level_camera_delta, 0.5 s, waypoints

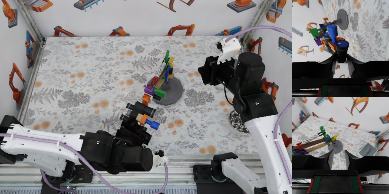R 215 615 476, -37 30 88, 92 1 38, 40. L -42 691 288, 38 58 72, -30 82 -49, 37. Camera 948, 1 87 50, 100 -1 0

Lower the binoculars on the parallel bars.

R500500500500500500501 L454554511505516519463
